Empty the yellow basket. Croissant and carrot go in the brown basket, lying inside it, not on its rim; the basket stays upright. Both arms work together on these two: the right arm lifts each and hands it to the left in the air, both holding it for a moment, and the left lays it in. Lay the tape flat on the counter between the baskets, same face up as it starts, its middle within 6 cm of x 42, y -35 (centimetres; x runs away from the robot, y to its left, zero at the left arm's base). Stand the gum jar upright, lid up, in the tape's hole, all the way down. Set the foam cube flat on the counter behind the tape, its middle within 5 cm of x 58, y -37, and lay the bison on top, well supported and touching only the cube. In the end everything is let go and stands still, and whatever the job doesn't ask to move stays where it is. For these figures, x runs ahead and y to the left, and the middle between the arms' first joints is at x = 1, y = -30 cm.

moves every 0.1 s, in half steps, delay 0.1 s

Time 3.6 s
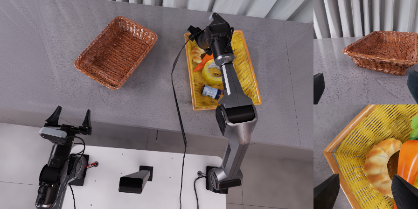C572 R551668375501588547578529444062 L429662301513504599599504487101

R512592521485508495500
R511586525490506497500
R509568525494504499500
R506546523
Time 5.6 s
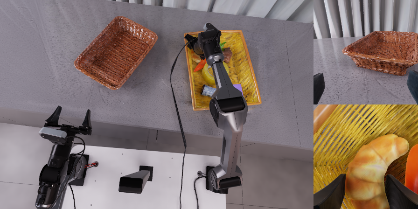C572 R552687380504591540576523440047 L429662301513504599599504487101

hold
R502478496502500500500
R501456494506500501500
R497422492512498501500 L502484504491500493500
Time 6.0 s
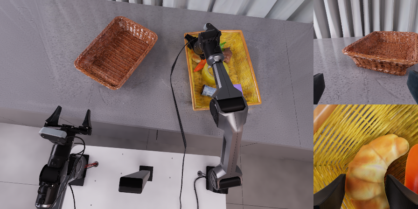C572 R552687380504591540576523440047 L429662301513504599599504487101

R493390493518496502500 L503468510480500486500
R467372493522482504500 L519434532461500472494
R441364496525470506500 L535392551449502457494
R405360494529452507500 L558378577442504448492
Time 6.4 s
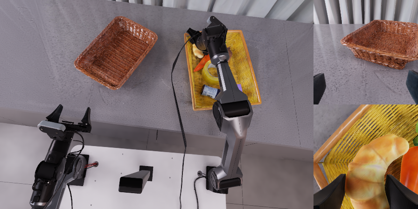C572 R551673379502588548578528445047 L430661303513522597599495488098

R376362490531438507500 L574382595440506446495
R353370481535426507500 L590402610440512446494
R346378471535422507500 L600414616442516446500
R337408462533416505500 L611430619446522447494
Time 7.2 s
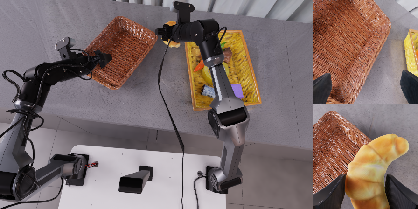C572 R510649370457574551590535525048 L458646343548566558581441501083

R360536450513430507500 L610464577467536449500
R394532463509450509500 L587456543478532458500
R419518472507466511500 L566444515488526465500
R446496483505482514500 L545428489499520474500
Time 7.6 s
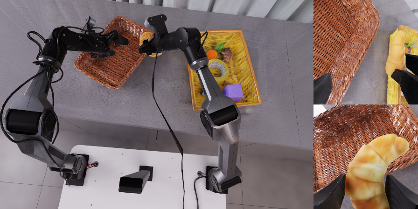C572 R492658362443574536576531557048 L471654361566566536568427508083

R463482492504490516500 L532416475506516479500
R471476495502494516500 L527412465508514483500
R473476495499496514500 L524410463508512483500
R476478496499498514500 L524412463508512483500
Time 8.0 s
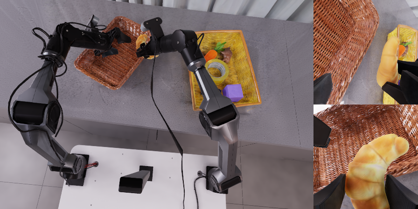C572 R490659361440573534573531561048 L473655363569565532566426509083

R476476496499498514500 L524412463508512483500
R479476496501498514500 L521422466509510485500
R484480498501498510500 L515444474507508489500
R490488499 L509470485503504494500
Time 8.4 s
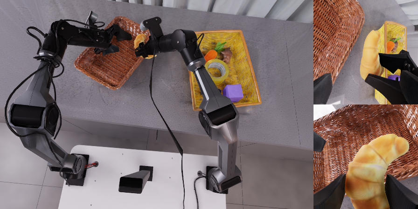C572 R488658360437570533571534561048 L475647360574560532562422504083

R496492498 L503492494
hold
hold
hold
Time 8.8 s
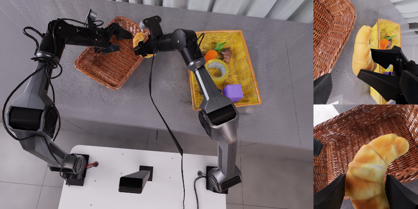C572 R487656361436569534570535562048 L476644359575558531561420502083

hold
hold
hold
hold
hold
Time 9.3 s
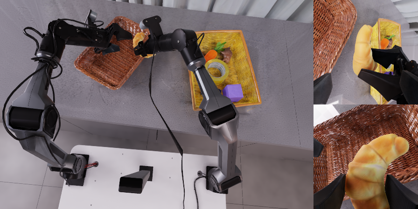C572 R487656361436569534570535562048 L476644359575558531561420503083

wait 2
L511508509500498504492
L524518518501496508492
L537530528501492512491
L550540535501492512494
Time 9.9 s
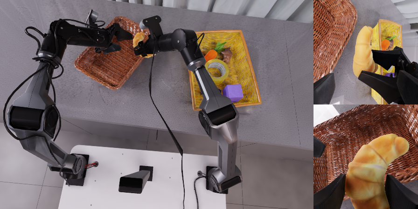C572 R487656361436569534570535562048 L477645360574559532562422502075

L546542536501492510500
L539538532501494508500
L531530527503496506500
L527522523
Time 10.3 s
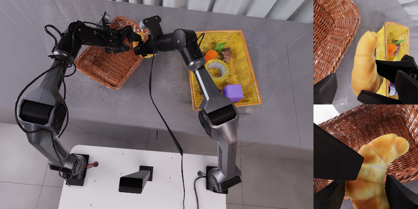C572 R487656361436569534570535562048 L485652363570563533565424504071

L516512516
L507506513
L503500510502496502460
L503500510502498502460
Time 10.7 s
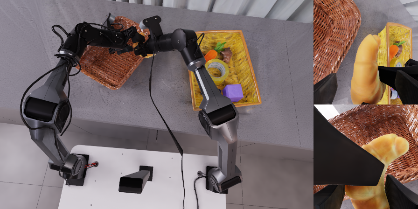C572 R487656360436569534570535562048 L487654365570563533566425504063

L503500508502498502460
L503500508504498502464
L503498506504498502469
L501498506502498502470
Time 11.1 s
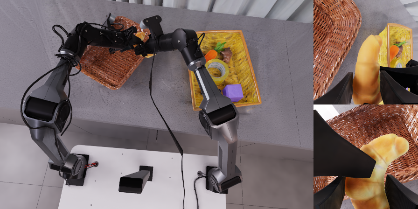C572 R487656361436569534570535562048 L487655365570563534566425504031

L501498506502498502470
L500498504
R498502498
R496502498
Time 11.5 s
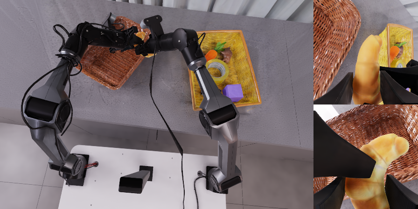C572 R488656361436569534571535562048 L487654365569564534567426503031

R496502498
R496502498
R498502498
R498502498
R498502498
R498502498
R498500498
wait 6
R498500498500500500522
R498500498500500500522
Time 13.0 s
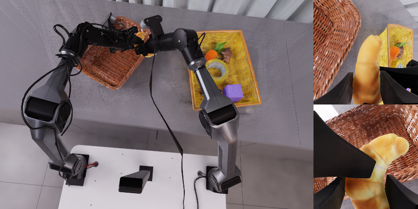C572 R488656361436569534571535562052 L487655366569564535567426504031

R500502498500500500512
R506502503 L502496496
R522488496 L502496496
R537474486 L502498496
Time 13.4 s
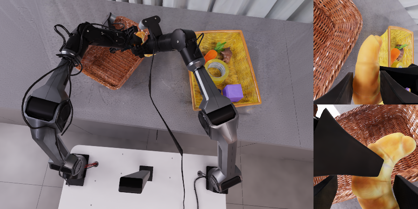C572 R487656360436569534570535563068 L487655366569564535567426505031

R574470493494514499500 L484502504498496502490
R605466501488524497500 L461508514494488503490
R640492528479544494500 L419520530482472506490
R666522551475562490500 L386532542475460509490
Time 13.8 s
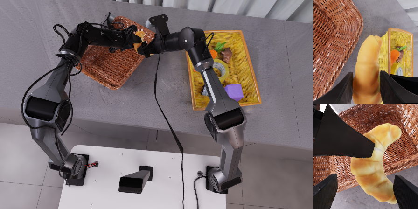C572 R495651358438570534573537557068 L485655368567564537566425509031

R681544558473572489500 L364540542469450511490
R687550555473574489500 L353548537465448512490
R688544547475576490500 L368548524465452510490
R691538539477576490500 L379544516469456507490
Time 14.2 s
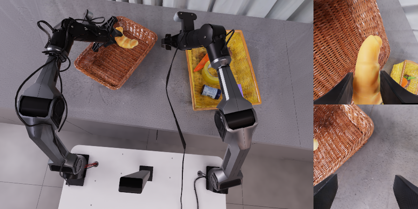C572 R520657366456579542590539521068 L464658376553571546562431537031

R693538525479578490500 L412536507477468506490
R697536516481578490500 L438530500482480506490
R686532507485574489500 L467524493486490505490
R673526503487568489500 L483520490490498505490
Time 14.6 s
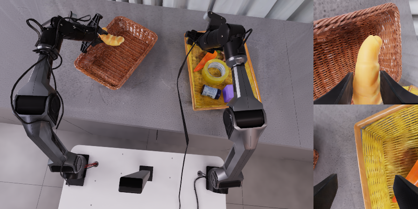C572 R547662370477586546591535479068 L450661379543576548554435554031

R637518498491550489500 L491518489491500507490
R604512495495536488500 L491516491493502507490
R570510495497522490500 L491516491492502505490
R550508497497512490500 L493518489492502505490
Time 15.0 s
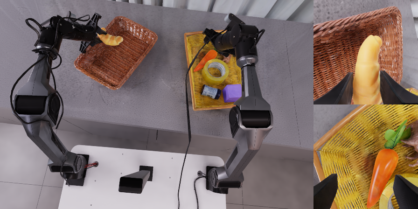C572 R564665370490589545583532455068 L449661379542577548553436555031

R540504500499508490500 L493516491494502505490
R538502500501506490500 L493512495
R538502500499506490500 L496508496
R538502500499506490500 L498508496
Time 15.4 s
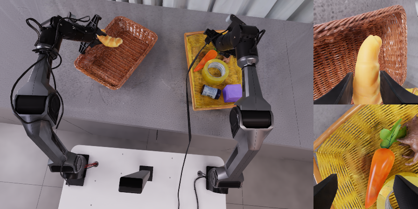C572 R565665370491589545582532453068 L449663378541578546555438556031

R532502501499506492500 L500506498
R522500502499504494500
R510500501
hold
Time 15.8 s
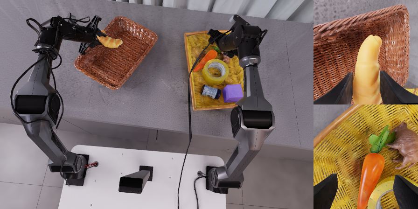C572 R569665370496589545582529451068 L448663378541579545555439557031

hold
hold
R501526508496500502495 L504516504
R501548514492498505495 L507534509500498500490
R502572520486498505495 L512556517500494500490
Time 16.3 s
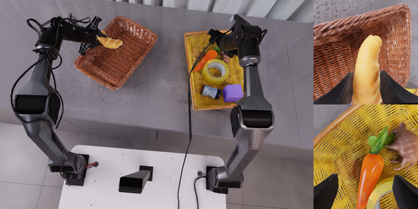C572 R569667370496590544582528450065 L448665377541580545555439558031

R500584522485496508500 L517566524502494500490
R494578519484496506500 L518558522
R491568513484496506500 L518544516
R491550507490498503500 L513528511
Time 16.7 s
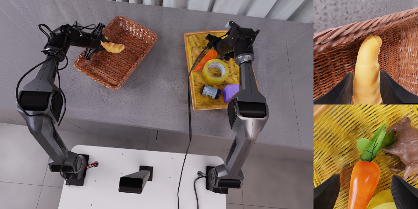C572 R571681374495593536582525448062 L449676379539581544554441560031

R490534503494498503500 L509522509
R490516499 L505512508
R490508499 L505504508
R490506499498498504460 L505498506504498498522
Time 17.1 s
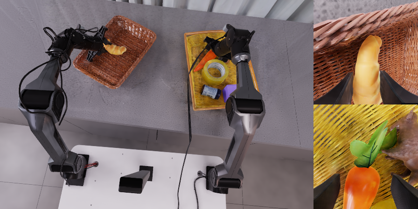C572 R571686374494594533582523448062 L450680380540580545554440560031

R490504497498498504460 L505496506504498498522
R490502497500498502460 L505496506504498500518
R490500497500498502461 L505494506
R492502497500498502461 L504494504
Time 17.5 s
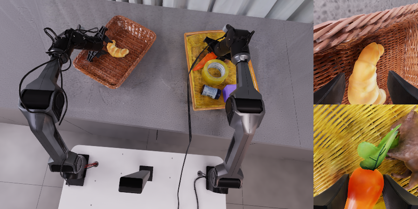C572 R571686374494594533582523447039 L450680380539580546553440560051

R494500497500498502462 L504496502
R494500497 L504496500
R496502496
hold
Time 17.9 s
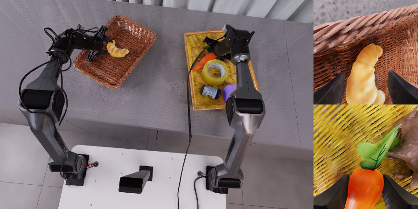C572 R570686374493594533582524448039 L450680381539579546553439559051

hold
hold
hold
R500480498504500500490 L495478494
R500458496508500501490 L489460487
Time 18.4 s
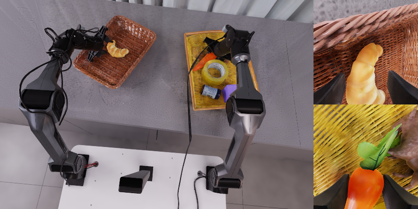C572 R570686374493594533582524448039 L450680380539579546553439559051

R498422498516500500490 L482424478
R496392502526500499490 L477400468500502500500
R479372510532498501490 L499392466511518505500
R464366518534496503490 L522398464521532512500
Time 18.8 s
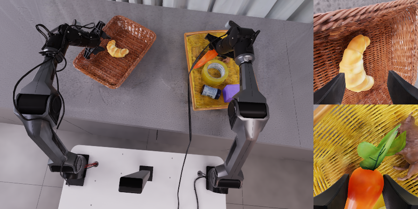C572 R569676373493592539582528450039 L450668377541578547553438557051

R433362529539490506490 L561426468536546518508
R407354534543488510490 L588450471546556521508
R386356528542484514490 L606468471553562523509
R376360523542484516490 L606476473555560523506
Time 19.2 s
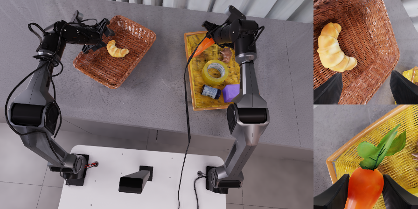C572 R559657377487583554583539461039 L459656372547573551570435529059

R361396514534482519490 L599476470559556524508
R348428507526480521490 L597474468561554526505
R342476506516478520490 L591474463563550528507
R344508506510480519490 L586476459565548528505
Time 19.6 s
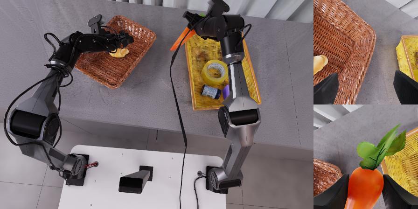C572 R536645377473575561583550475039 L477653365556563554581443483068

R364534506504484516490 L573480462561542526500
R384550504499488512490 L561482466557536524500
R418540504501492510490 L540486478542524520500
R444520508503496508490 L525490487530514515500
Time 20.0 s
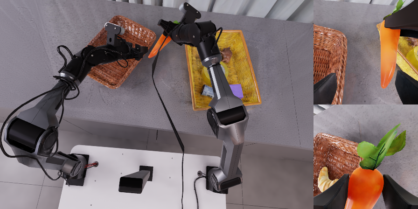C572 R513654375463575555582554482039 L490649357562553557578466447071

R471496513507500507490 L512496499515506507500
R485482516511502507490 L505500506508500503500
R492474517513502507490 L499502508
R494472517513502507490 L499500508
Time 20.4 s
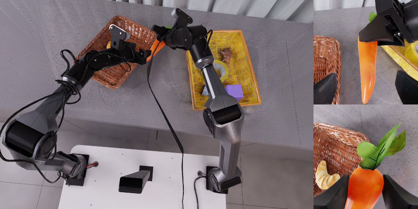C572 R509659374461576552582554482039 L492649355563551558576474440071

R495470515511502505490 L499500508
R495470515511502505490 L499500508
R495474513511502505490 L499502508
R497482510508502503490 L501502506
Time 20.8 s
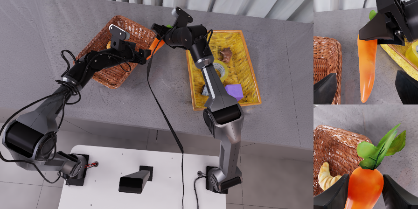C572 R509657375461574554582555483039 L492648355563550559576474441071

R499490506 L501502506
R500494500 L500502504
L500502504
L500502502
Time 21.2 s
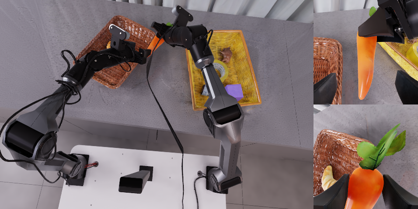C572 R509656376460573556581557484039 L492648356563550560577475441071

hold
hold
hold
hold
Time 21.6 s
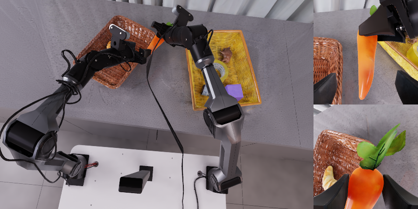C572 R509655376460572556581557484039 L492649356563550560577475441071

hold
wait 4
L511508509498504500494
L522518518498506502494
L535530525496510502491
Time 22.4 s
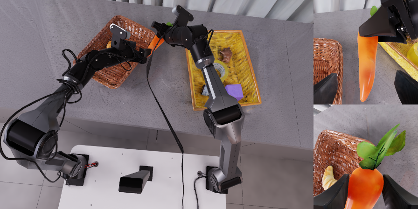C572 R509655376460572556581557484039 L493649357563550559576476440068

L543538526494512503494
L542534520494510501500
L540528514494508501500
L533518509496506498500
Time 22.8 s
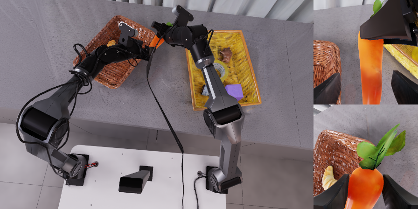C572 R509655376460572556581557484039 L498656363564552556575476438061

L529512507
L518504500
L512494497
L505488493502502498460
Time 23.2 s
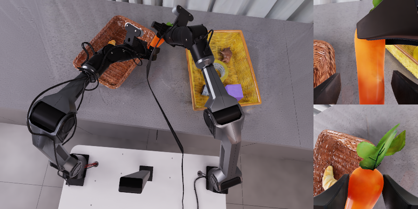C572 R509655376460572556581557484039 L502660365564554554574475437061

L503486494502502498460
L503488492502502498460
L501490494500500498471
L501490494500500498472
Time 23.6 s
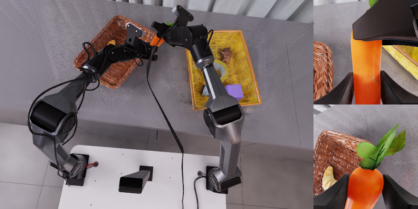C572 R509655376460572557581557484039 L503659365565553554573475437029

L499490494500500498473
L498492496500500500473
L498492496
L500494496
L500496496
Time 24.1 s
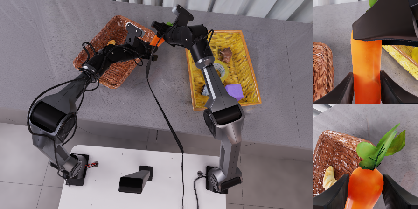C572 R509655376460572557580557484039 L503659365565553554573475436028

R500504502 L500496498
R500504502
R500504502
R500506500
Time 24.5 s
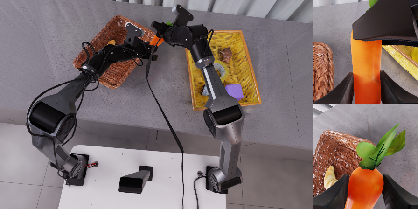C572 R508654376460572557580557484039 L502658365565553555573475437028

R500506500
R500506500
R500506500
R500506500
R500504500
R500504500
R500504500
R500504500
R500504500
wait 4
R500502500500498500522
R500502500500498500522
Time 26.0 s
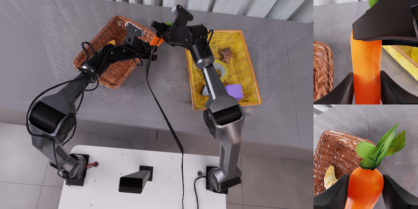C572 R508654376460572557580557484040 L502658364565553554573475437028

R500502500500498500518
R500494500 L500504500
R509474489 L474510501494498503490
R516462478 L448516501490496505490
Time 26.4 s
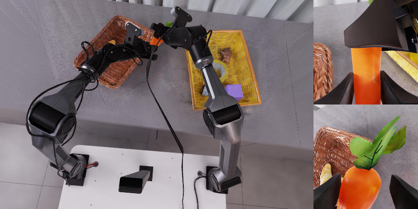C572 R508657375460573555582556485059 L503658364565553554573475436028

R544456461500502496500 L395528495479494510490
R573452450501502486500 L345542496469488513490
R613486444499498468500 L326544490465482514490
R635520444497496454500 L339546474463484512490
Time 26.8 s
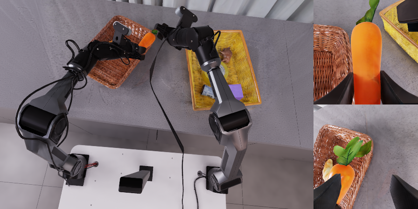C572 R514651369461574555583554486060 L487659363561561550576472441028

R643546439495492446500 L388542467467490509490
R642558435490488445500 L424538467472494505490
R635558426488486445500 L462532478480496502490
R631558420487484447500 L484528485486498499490
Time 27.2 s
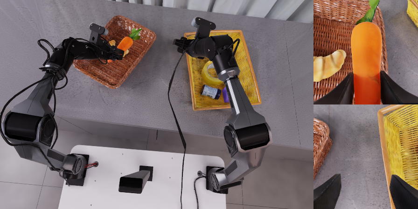C572 R536657359479584551595530490060 L468662360555570545580470449028

R615554422485486453500 L493526491488498499490
R601550429486486457500 L495526492490498499490
R575540448489490469500 L495526492490498499490
R555532464490492477500 L497524492490498497490
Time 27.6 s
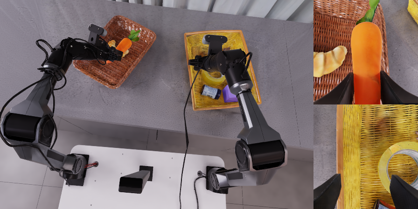C572 R552664345494589544600507499060 L467662359555571544581469449028

R534522482492498485500 L497520494492498497490
R521516492493500491500 L500514496494500499490
R516516496495502492500 L502510500
R516516496493502495500 L502508500
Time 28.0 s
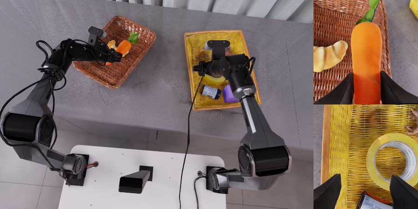C572 R556665342498590543600502502060 L466664358555572543581468451028

R514516497493502495500 L502506502
R514516497493502495500
R512514497493502495500
R510514497494502497500
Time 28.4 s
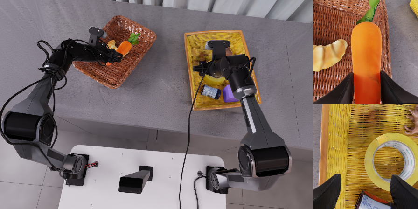C572 R557665342499590543600501502060 L466665358555572542581467451028

R506512497494502499500
R504508498
hold
hold
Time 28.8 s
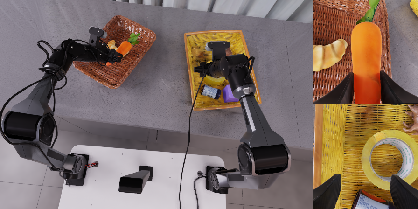C572 R558667342500591541600499501060 L466665358555572542581467451028

hold
hold
R499520510500500500488 L504516502498498498490
R498542518500500500488 L508532503
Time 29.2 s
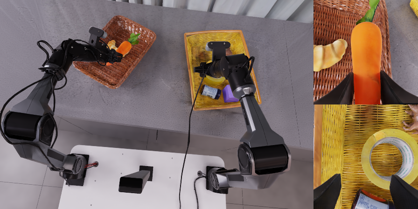C572 R558668342500591540600499501057 L467665358555572542581467451028

R499564530502500500491 L513556507495496494490
R500578536 L515572513495494494490
R500572536 L513564511498496496490
R499562534 L511550507
